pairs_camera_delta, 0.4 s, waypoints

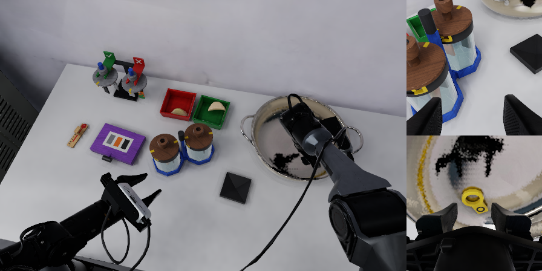R 299 40 823, 44 33 84, -21 -87 45, 55. L -123 116 672, 62 -32 72, 66 71 -25, 43. Camera 796, 0 -48 -88

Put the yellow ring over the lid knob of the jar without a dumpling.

R: position x=+3 y=-2 z=+0 rotation rx=-0.3 ry=+1.5 rz=-0.2 grip=+1 | L: position x=+87 y=+19 z=-67 rotation rx=+2.4 ry=+21.0 rz=+7.6 grip=+1
